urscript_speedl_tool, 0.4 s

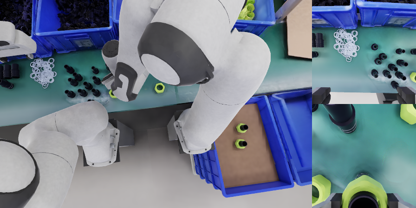R -148 801 314, 0 100 1, 82 -1 57, 47. L -501 561 301, 0 100 0, 99 0 15, 78. Camera 865, 0 97 23, 100 0 0

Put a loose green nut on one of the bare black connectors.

speedl(in_tool([-0.001, 0.000, 0.021, 0.00, 0.00, 0.00]), a=5) # right
rq_move(137) # right
speedl(in_tool([0.000, 0.000, 0.000, 0.00, 0.00, 0.00]), a=5) # left
rq_move(0) # left
